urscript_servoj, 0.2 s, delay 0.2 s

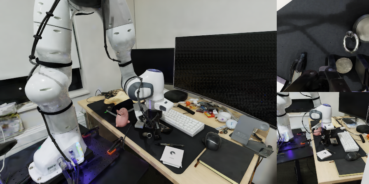R joints -38 13 -1 -154 -2 168 9, 320 -252 15, 0 0 -100, 72 69 0, 33. Camera -214 -557 488, 75 56 -35, 59 -81 -4
servoj([-0.6635, 0.2281, -0.0094, -2.6828, -0.0375, 2.9330, 0.1495])
rq_move(160)

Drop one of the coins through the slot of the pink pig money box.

servoj([-0.6609, 0.2452, -0.0126, -2.6844, -0.0413, 2.9534, 0.1524])
